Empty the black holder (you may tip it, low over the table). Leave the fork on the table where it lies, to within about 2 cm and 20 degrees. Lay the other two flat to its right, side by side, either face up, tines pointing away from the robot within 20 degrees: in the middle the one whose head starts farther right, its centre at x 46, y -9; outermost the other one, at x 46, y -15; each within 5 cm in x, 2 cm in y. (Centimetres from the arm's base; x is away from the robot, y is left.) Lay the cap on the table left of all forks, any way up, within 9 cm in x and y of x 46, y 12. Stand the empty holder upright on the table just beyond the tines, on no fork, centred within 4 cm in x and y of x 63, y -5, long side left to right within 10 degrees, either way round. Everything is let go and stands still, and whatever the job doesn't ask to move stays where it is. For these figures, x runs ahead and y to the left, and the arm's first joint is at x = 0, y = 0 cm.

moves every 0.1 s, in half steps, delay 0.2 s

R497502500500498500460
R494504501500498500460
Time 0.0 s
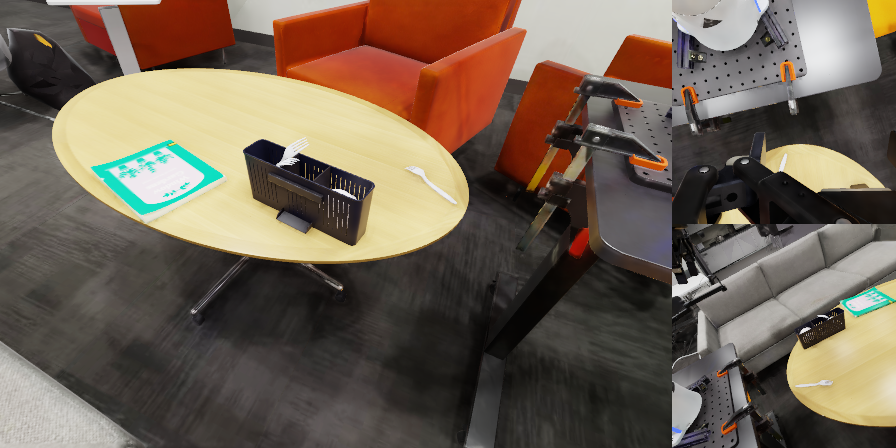C545 R582483351526596486436506424088e679397333

R482514506502494501460
R471524510502488501465
R449542518502482501476
R433556523503478500486
R414572531504472498500
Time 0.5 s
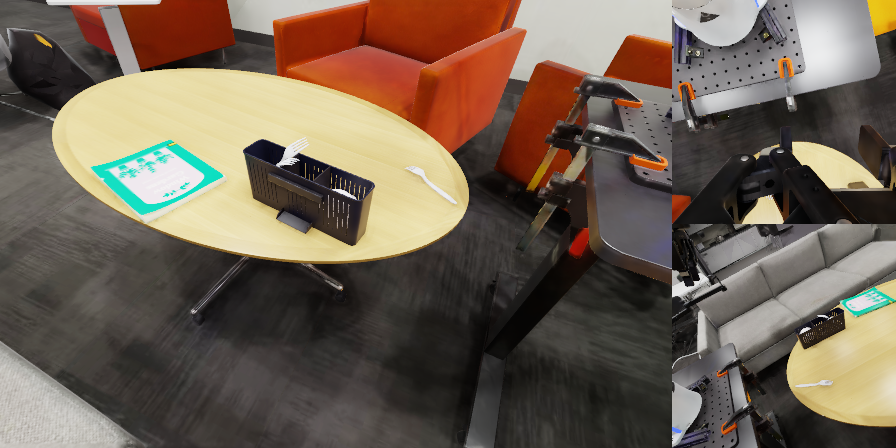C545 R580484352525596487437506423048e676396334

R397582536504468498500
R382588539504464498500
R369592541504462498500
R361598542503460497500
R355600543503458497500
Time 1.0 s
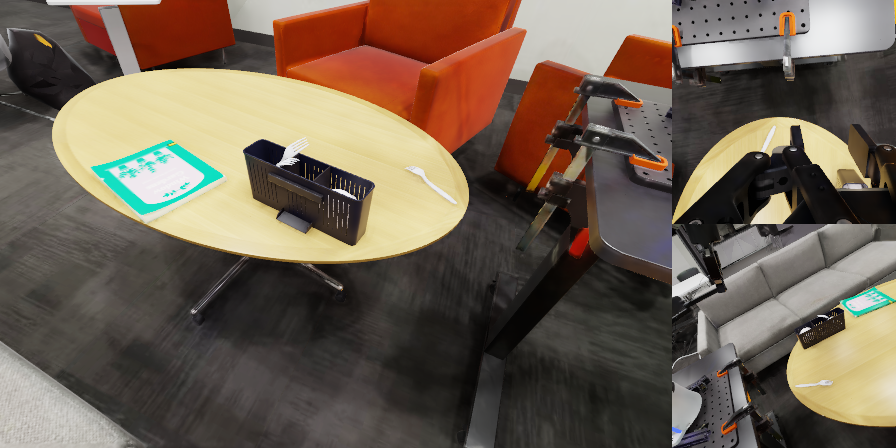C545 R565498357524597494449507414039e659391340

R351604545501456498500
R347608547503454500500
R346610548502454501500
R344610547502454501500
R343612549500454503500
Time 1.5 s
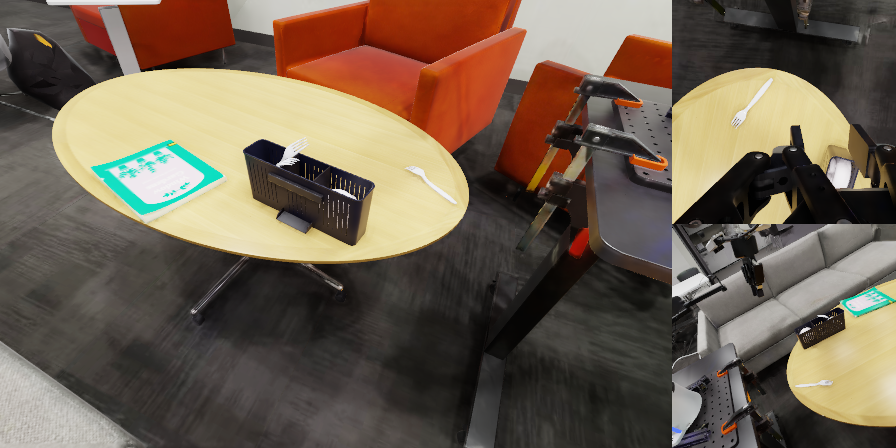C545 R540519365523597505476511404039e627393352

R342612550500454503500
R342612550500456503500
R342612553500458503500
R342612553500462503500
R343612551502462504500
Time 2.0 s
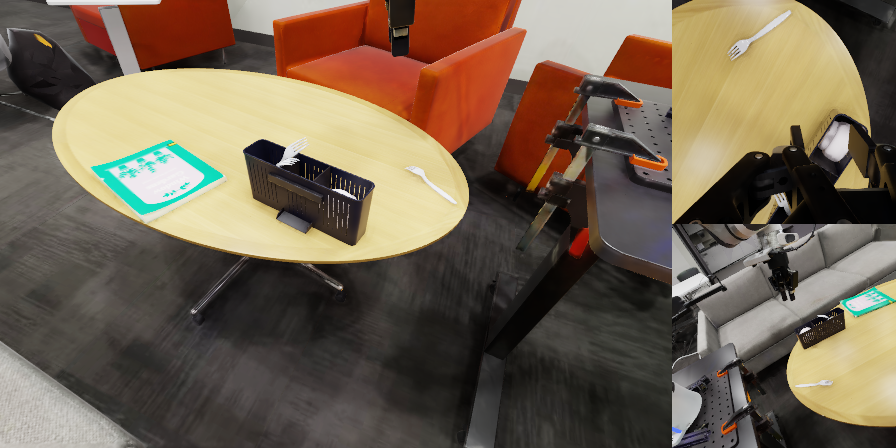C545 R518537372519597512500512401039e604404362

R350606546502466504500
R357600544502468504500
R372586541502472504500
R383574540505474504500
R404558533505478504500
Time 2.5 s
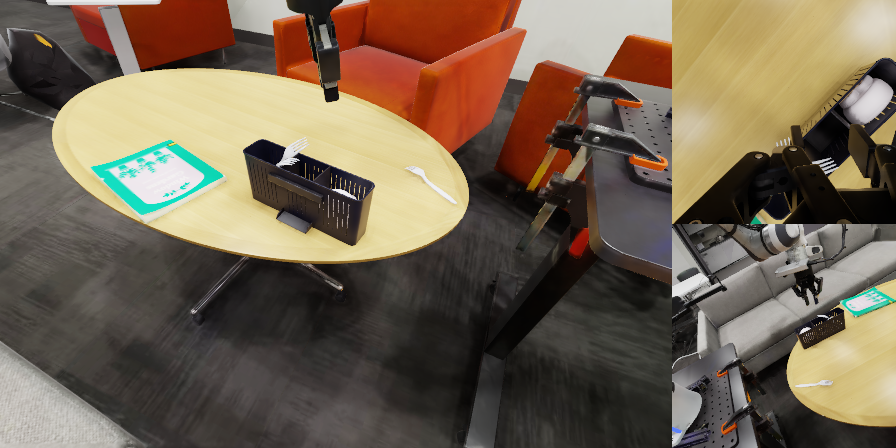C545 R494557379515598514521511403039e584424369

R421544529505482504500
R438528522503488503500
R450518521504490501500
R462510518504492501500
R471504517506494499500
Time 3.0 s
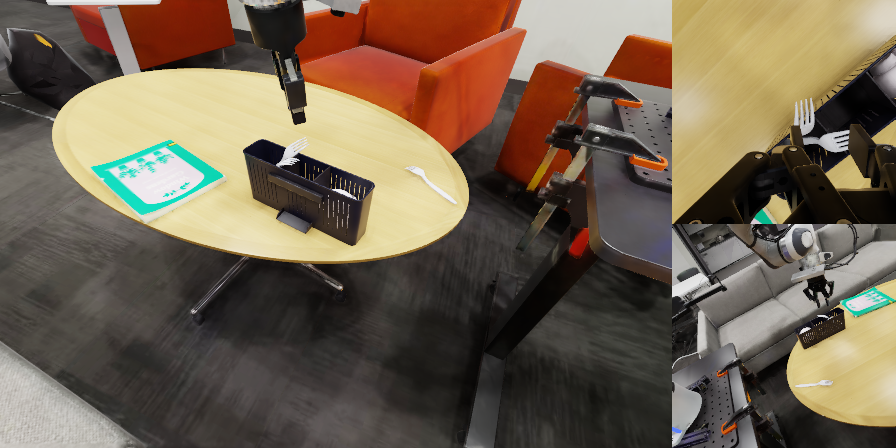C545 R483566382511598515528512405039e576436370

R480500515504494498500
R483498515504496498500
R489496514505496497500
R490496512505496497500
R490496512504496498500
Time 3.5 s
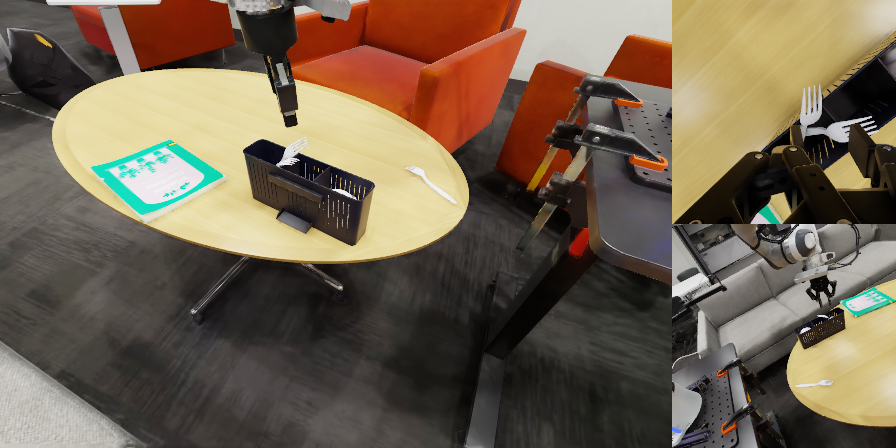C545 R480567383510598515529512405039e575439370

R490496512504496498500
R490496512504496498500
R490496512504496498500
R490496512504496498500
R492498514504496498500
R492498509504496498500
R495500506
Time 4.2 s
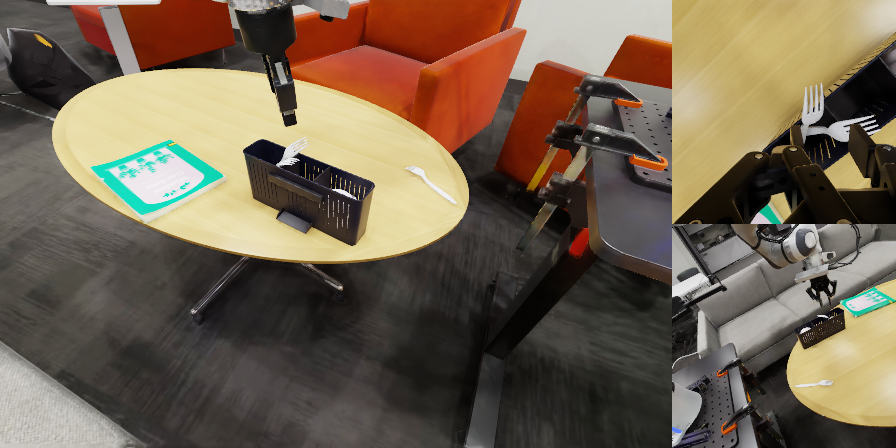C545 R479567384511598516529512405039e575440370

R496500505
R498500506
R498498506
R498498506
R498498506
R499498504
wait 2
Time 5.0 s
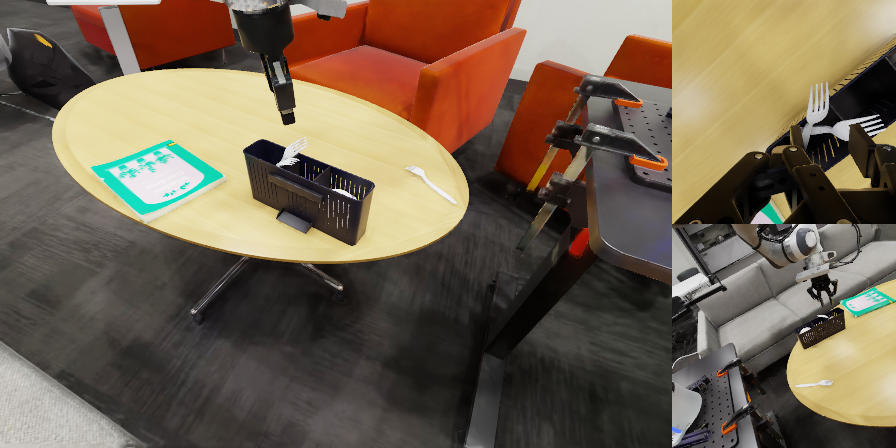C545 R479567384511598517530513406039e574440370

hold
R502512504
R505524504
R509544508
R511560509500498500500
R511570509
R509572508
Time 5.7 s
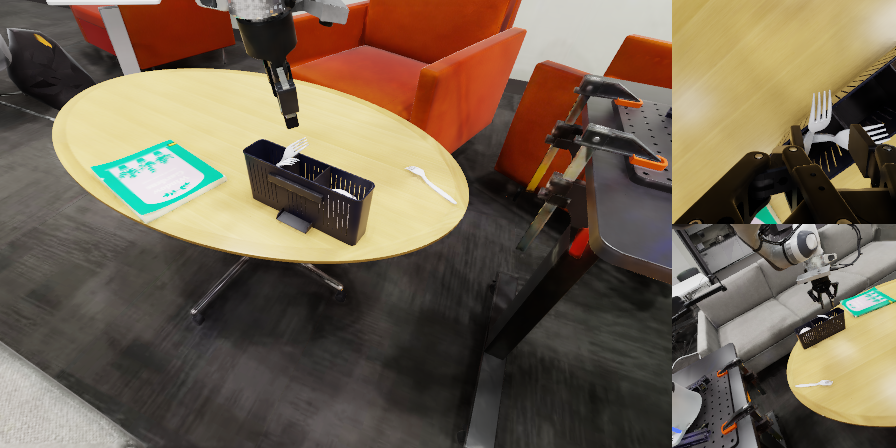C545 R481570385513598518531513406039e574442370

R506562505498498506500
R505550504499500507500
R499530502499500507500
R497516500
R497506497
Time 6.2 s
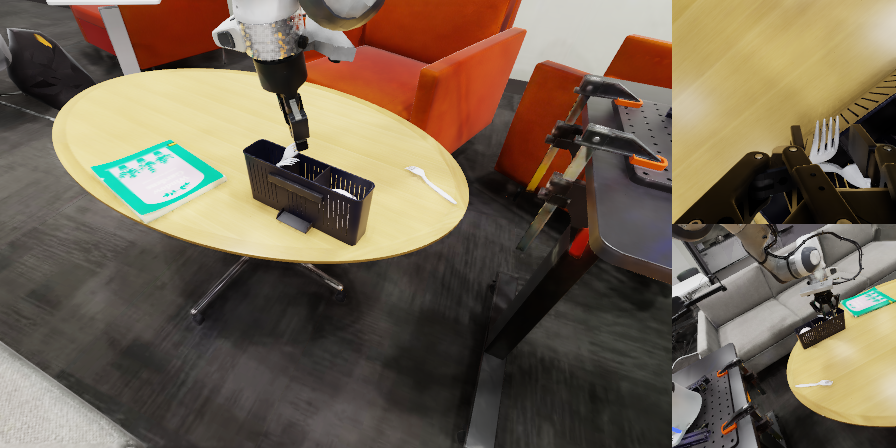C545 R484582387513597518533513406039e572447371

R495500496
R495500496
R495500496
R495500496
R495500496
R497500497
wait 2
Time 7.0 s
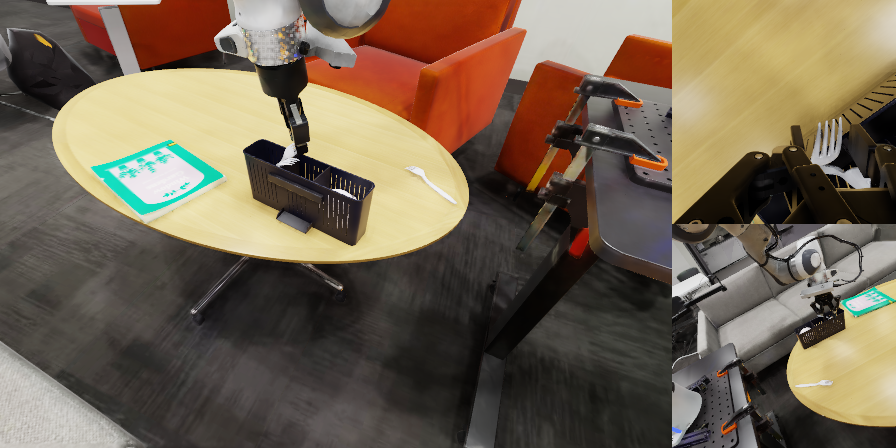C545 R483583387511598518533513407039e572448371

R504502498
R505502497
R505502497
R505500497
R505500497
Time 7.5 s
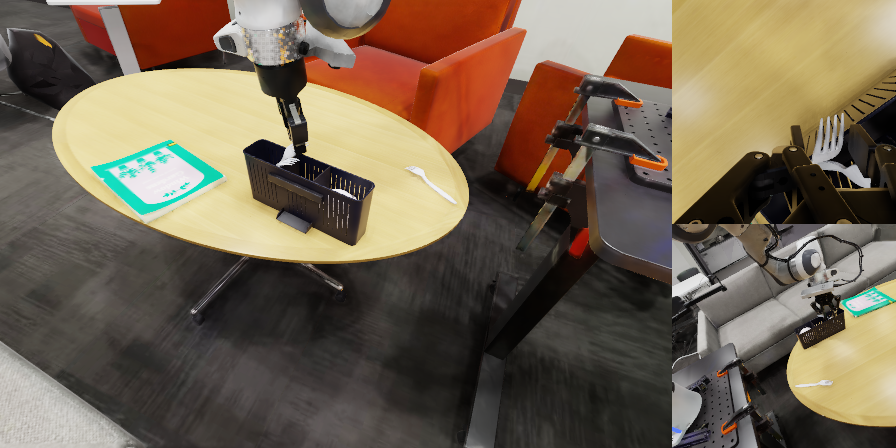C545 R483583387511598518533514407039e572448371

R505500497
R507500498
R507500498
R506500499
R506498499
R503498500
R503498500
R503498500
R503498500
R503498500
R503498500
R504498501500502500460
R504498501500500500460
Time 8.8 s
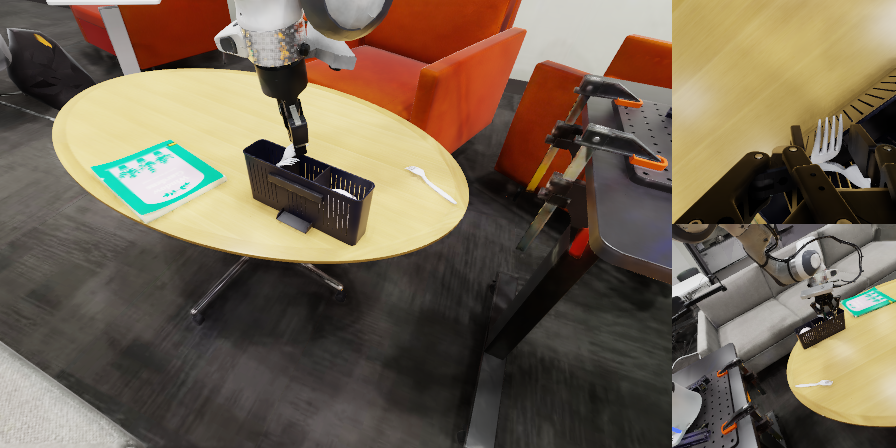C545 R483583387511598518532514406039e572448371

R503496500500500500463
R503496500500500500474
R503496500500500500479
R503496500500500500479
R503496500500500500479
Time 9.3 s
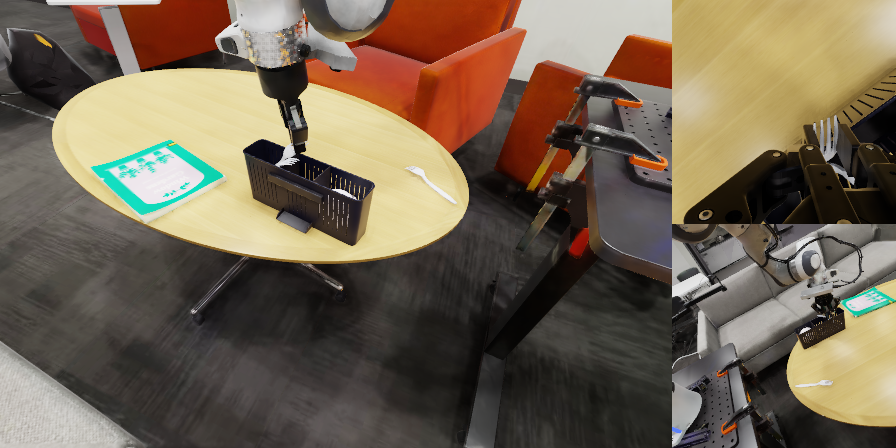C545 R483584387511598518532514406021e572448371

R503496500
R503496500
R503496500
R503496500
R507486501
R509478502
R517454501
R526436500
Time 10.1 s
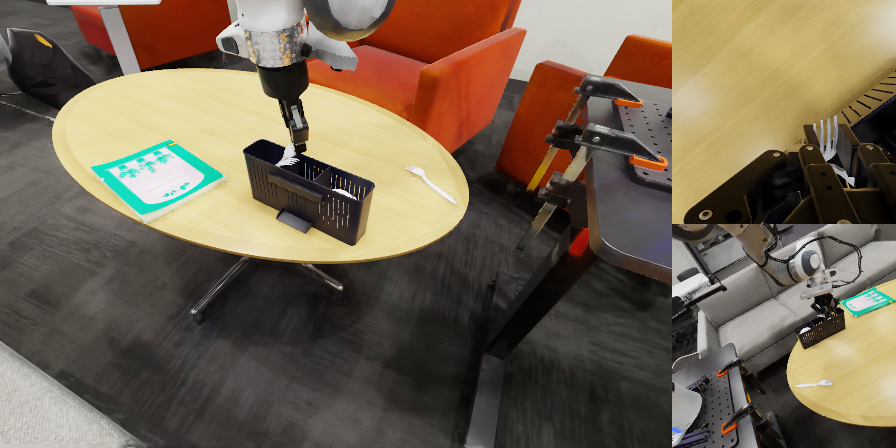C545 R484583386510598518532514406021e572447371

R537412499
R547396499
R552390498
R558390495
R559404496494510498490
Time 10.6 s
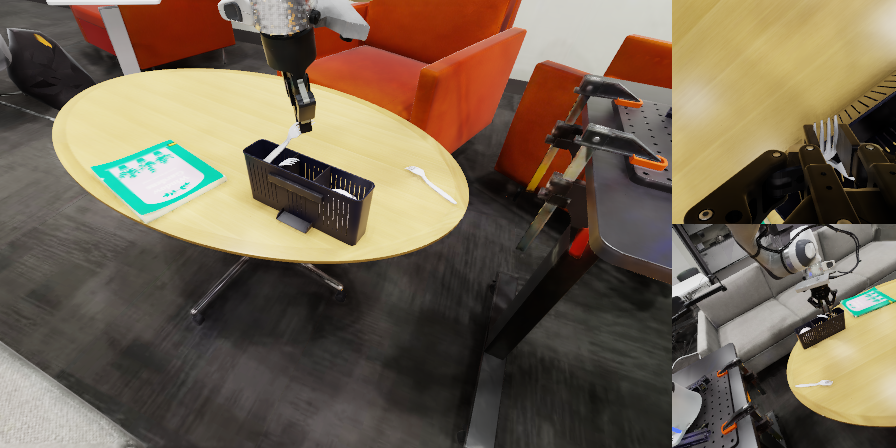C545 R487571387510598520532516407021e576437370

R561418498493518499490
R556446504490536502490
R552466508491550505490
R547484515488572511490
R541494520491588518490
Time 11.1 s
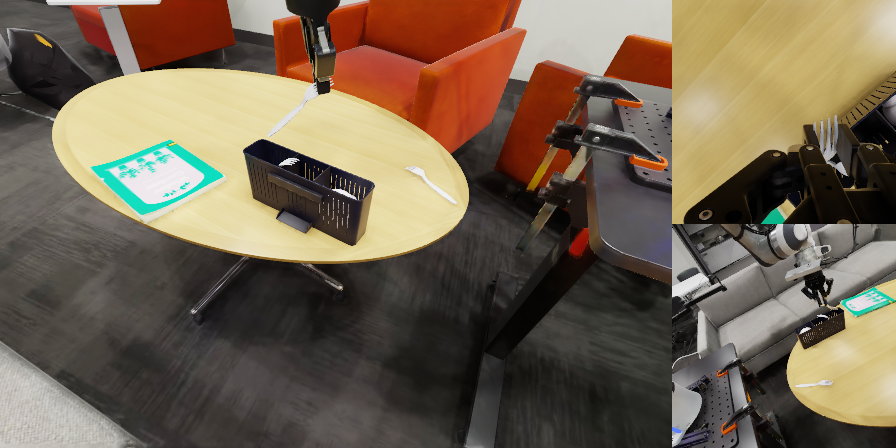C545 R495556390510598519522516404021e585422370

R542498528494606523490
R545498533497616526490
R548494536501624524490
R551492538506626525490
R551490538510628523490
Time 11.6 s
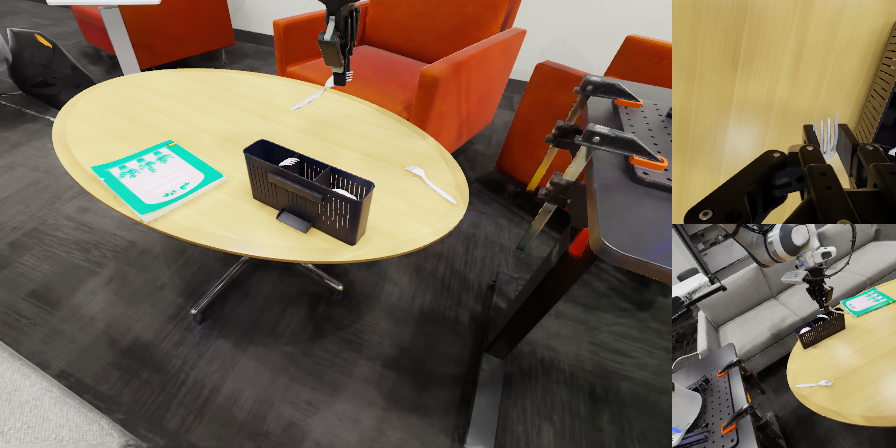C545 R504556396506599512461513409021e590417371

R551490538514628521490
R553490540517628517490
R553490543519628515490
R552494544522628510490
R551498546522628508490
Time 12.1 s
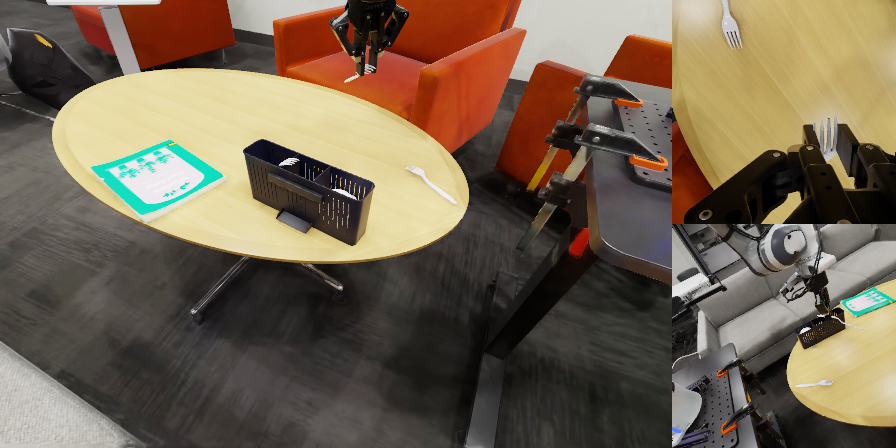C545 R515555407504598519405510469021e593412366

R552516544523628500490
R549532544522628495490
R543558545522628489490
R532580549522628485490
R521602547520626478490
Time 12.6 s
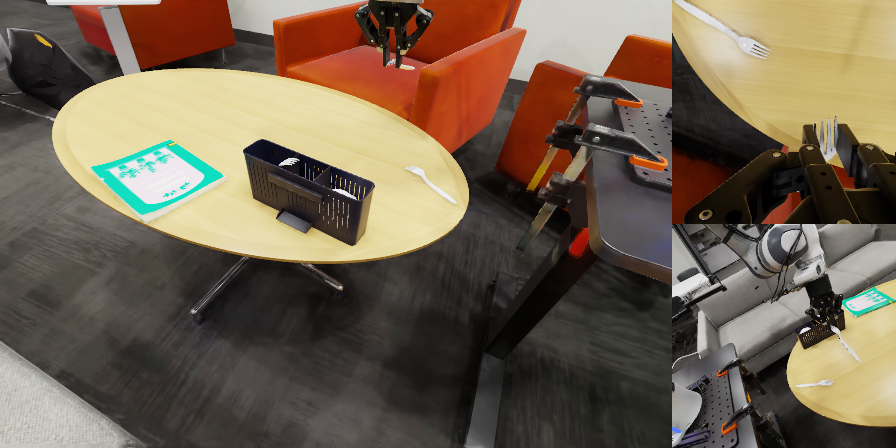C545 R530556417522595523419504558021e590415361

R514616547517626475490
R504630539513620474490
R500638536508616473490
R493642531502602476490
R490642525498588480490
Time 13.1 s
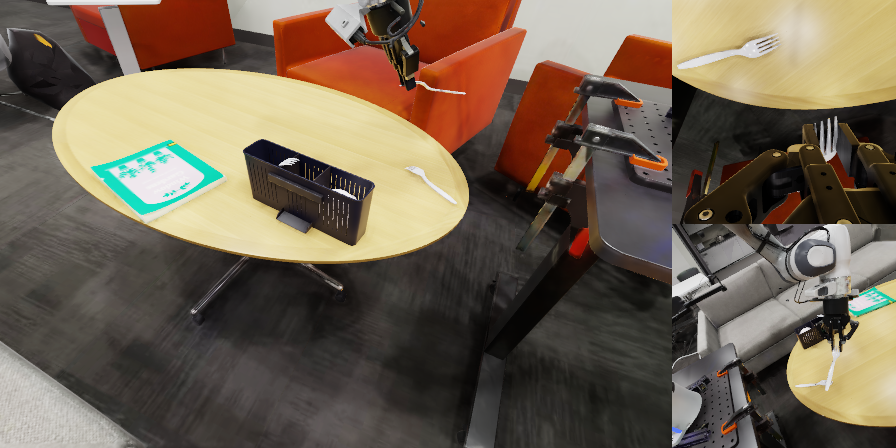C545 R539570424545589508481501598021e579430364

R480640515494566485490
R476634501492550491490e477676551
R468624489489530494490e483660530
R465614482490516497490
R464602481491506498490
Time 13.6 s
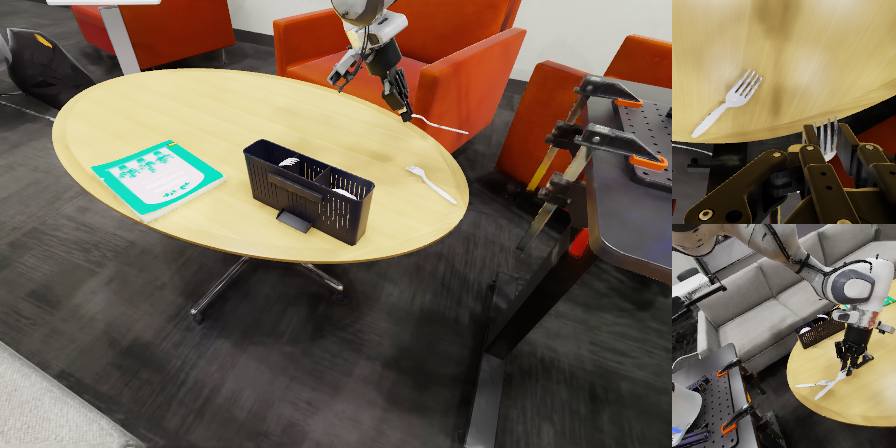C545 R544591431552584486531497595021e572454375

R468592479491502498490
R471576482490500500490e501600506
R474564484489500501490e503590505
R476550486490500502490
R478540482489496501490
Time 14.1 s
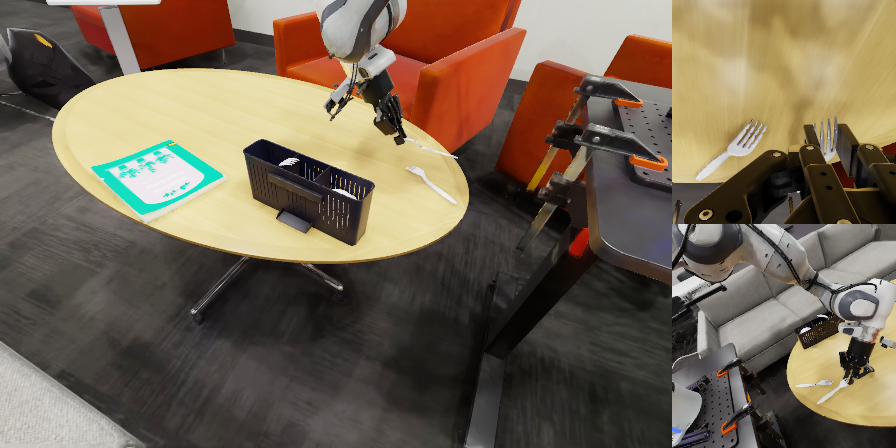C545 R542605431553583483537496593021e570470376

R480530477489494501490
R480524474489494501490
R480522474489496501490
R482520475489496501490
R484520475489496501490
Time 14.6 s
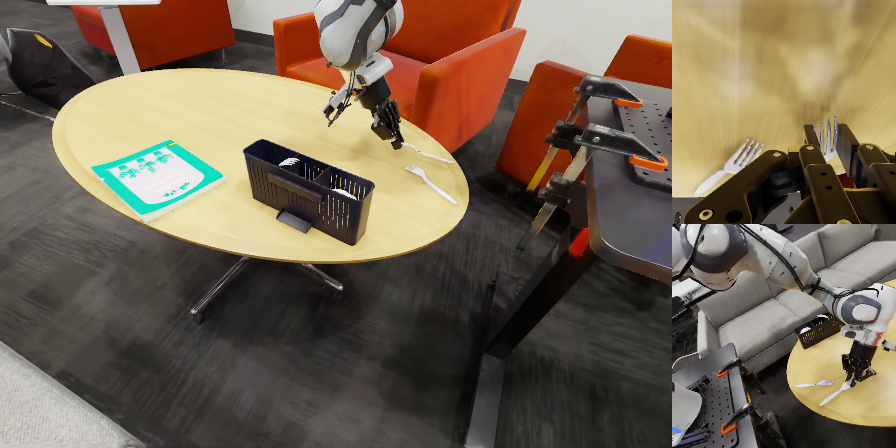C545 R542608432553583483537495593021e570475377

R484522475489496501490
R486522473489496501490
R486522473489496501490
R486522473489496501490
R484522475489496501490
R484522475489496501490
R485518480489494501490
R484514485490494502490
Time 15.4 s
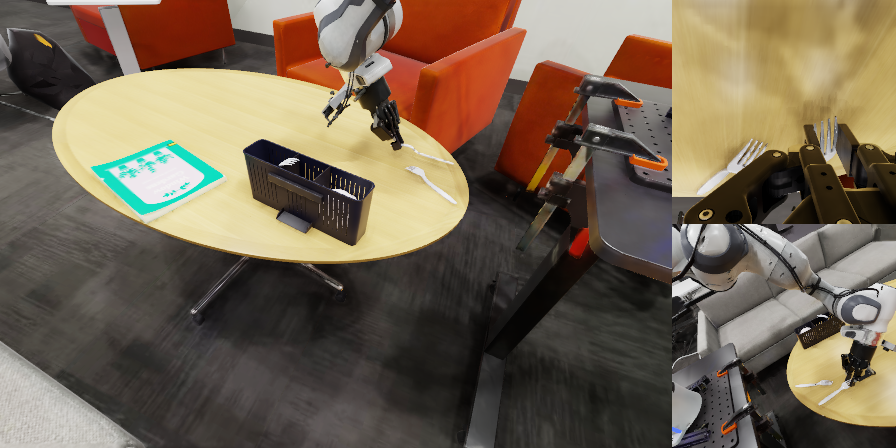C545 R541608431553583482538496592021e570475377

R483510486490494502490
R483510486492494504490
R483510486490496502490
R483510486490496502490
R483510486492494504490
R483510486492494504490
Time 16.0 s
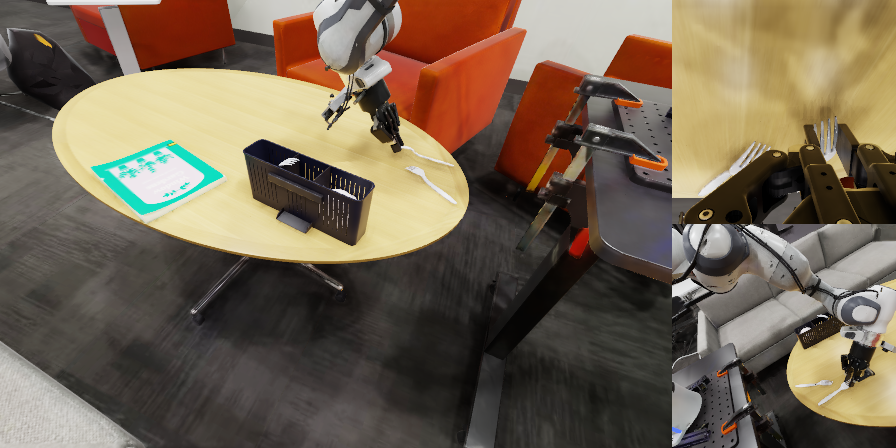C545 R542609430553583482538496593021e570477377

R484512487492494504490
R484512487492494504490
R484510487492494504490
R484510487492494504490
R484512487492494504490
R484512487492494504490
R484512487492494504514
R484512487492494504512
R484512487492494504512
R486510489493496502505
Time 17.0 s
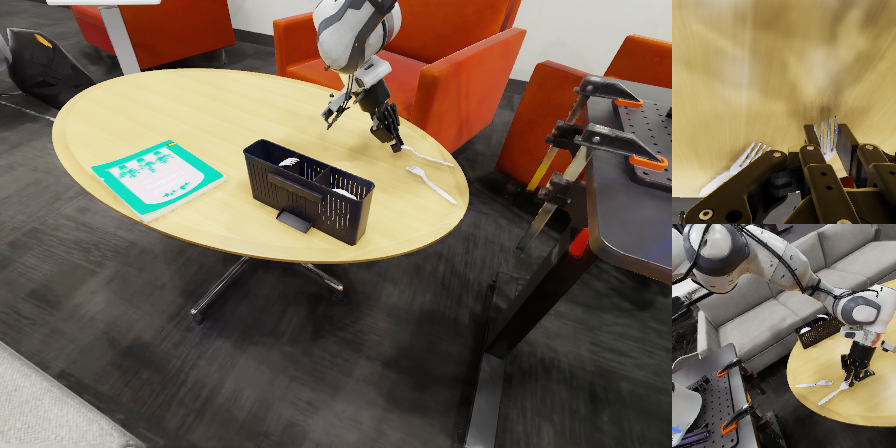C545 R541609430553583482537496593024e570477377

R491506492494498501500
R495504496
hold
hold
hold
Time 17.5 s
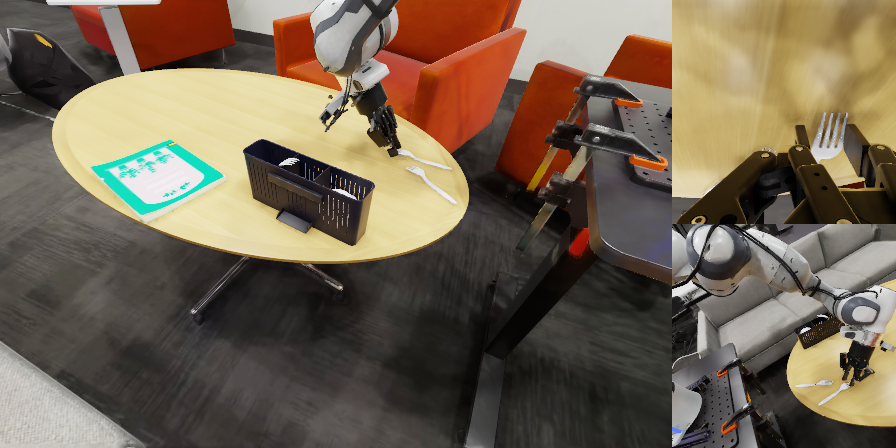C545 R540611428553583481536499593033e571479377

hold
hold
R499490502
R499482502
R500458500499498502500
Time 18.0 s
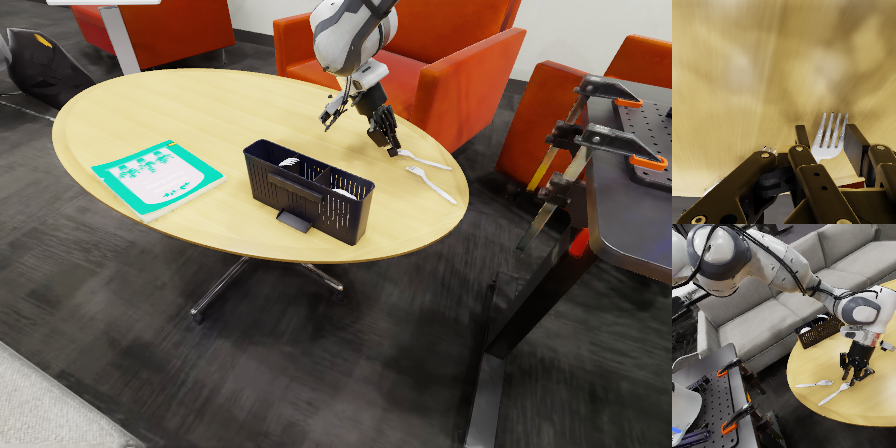C545 R540610428553582480536500593033e571479377

R498436499500496503500
R496402492501482506500e480404438
R498376483501468508500e478370413
R488358464503444515507
R480352448502426522507
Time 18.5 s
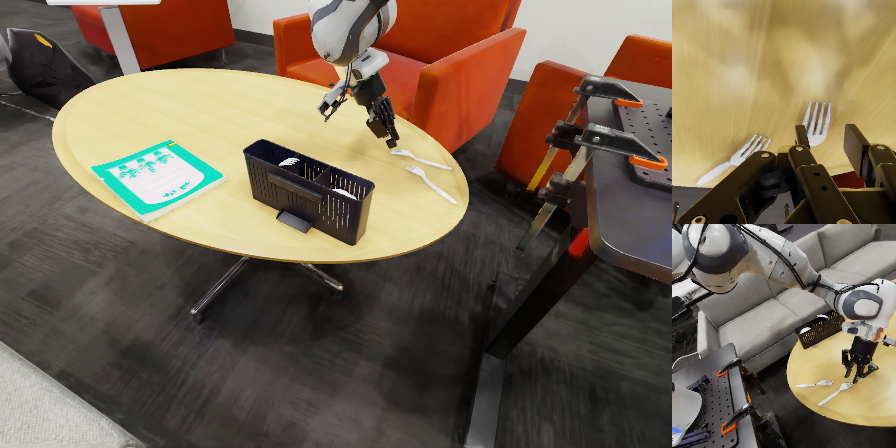C545 R538602432553584485528500596033e570472372

R471352428499406527505
R468354413496394527500
R462370400490386528500
R457384394485382529500
R454412391479382527500
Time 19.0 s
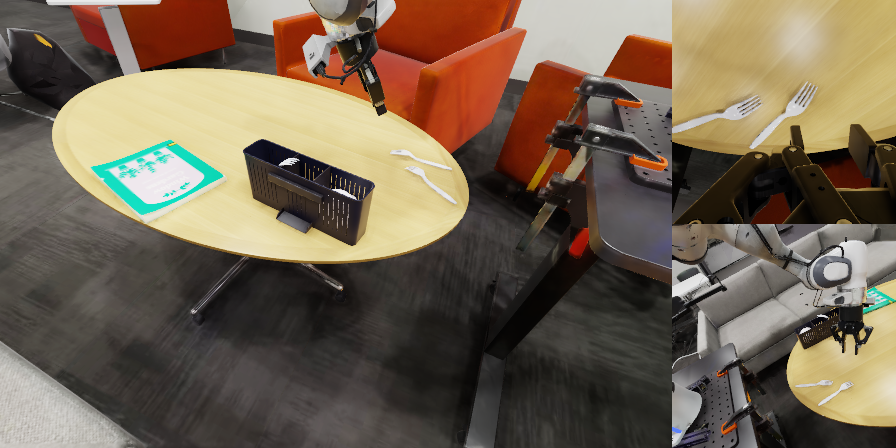C545 R522578425538592513471499596040e570449354

R448436389473380524500
R439460387470380522500
R429476390468378518500
R423484392466378514500
R417486395466378511500
